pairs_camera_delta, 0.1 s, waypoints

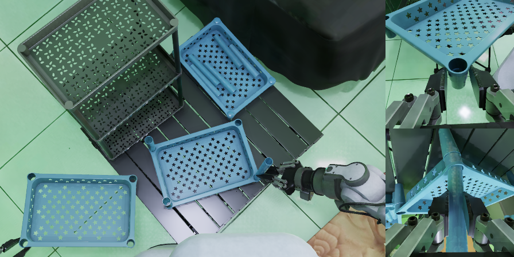R 186 122 1242, -69 -4 72, -49 76 -43, 18. L -411 282 1114, 55 -37 75, 71 69 -18, 24. Camera 1340, 0 -24 -97

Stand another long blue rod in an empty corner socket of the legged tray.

R: position x=-7 y=+11 z=+0 rotation rx=+8.1 ry=+4.6 rz=-1.0 grip=-18 | L: position x=+0 y=+1 z=+0 rotation rx=+0.1 ry=+0.0 rz=-0.1 grip=-24
